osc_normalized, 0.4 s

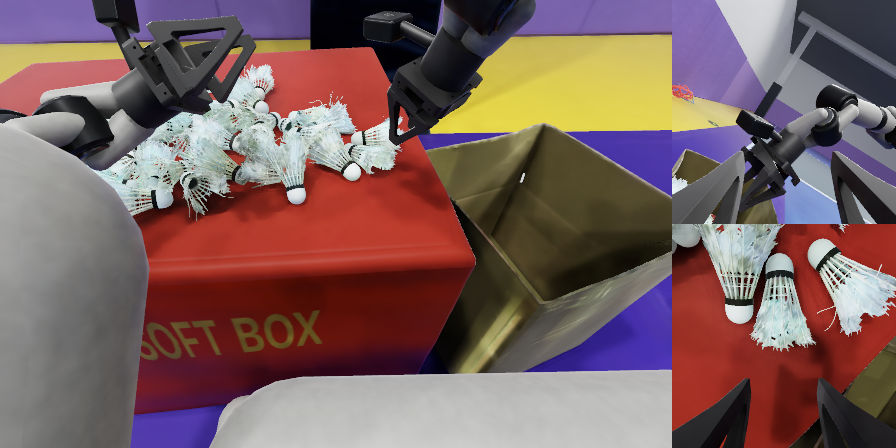R 462 -45 515, 26 27 -93, 73 -69 0, 42. L 443 153 635, 26 -87 42, -85 0 53, 54. Base. Camera 61 59 750, 69 -2 -72, -2 -100 0

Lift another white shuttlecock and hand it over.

[0.044, 0.051, -0.079, 0.003, 0.012, 0.007, 0.03, 0.000, 0.000, 0.000, 0.000, 0.000, 0.000, -0.21, 0.000, 0.000, 0.000]
